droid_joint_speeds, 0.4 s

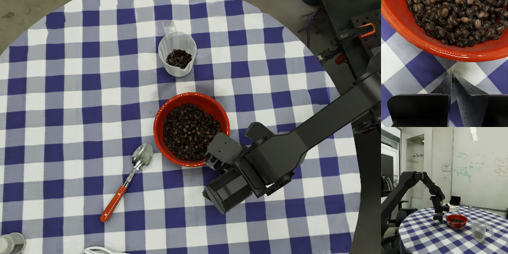R joints 15 134 100 -49 17 68, 462 71 15, 17 -25 -95, -81 -58 0, 2. Camera 580 165 903, -7 -22 -97, -95 32 0

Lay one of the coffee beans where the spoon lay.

[0.01, -0.03, 0.03, -0.05, 0.01, 0.02, 0.82]
